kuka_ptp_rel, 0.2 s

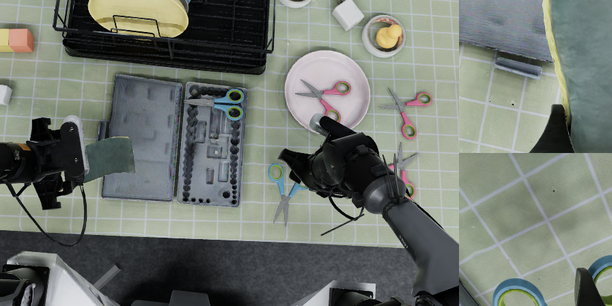R joints 23 97 -47 2 47 45, 235 -196 61, -5 5 -100, -42 -91 -2, 31. L joints 1 77 -34 -29 46 94, 220 227 108, 12 -32 -94, -97 -23 -5, 53. Camera 144 17 864, 16 -7 -98, 8 -99 9

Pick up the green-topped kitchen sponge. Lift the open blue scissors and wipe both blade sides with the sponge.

R: PTP_REL {A1 -0.96, A2 0.84, A3 1.36, A4 -2.04, A5 -2.76, A6 -13.37}
R: GRIP(0.0)
L: PTP_REL {A1 -0.02, A2 0.07, A3 -0.02, A4 -0.27, A5 0.24, A6 -0.04}
L: GRIP(12.8)
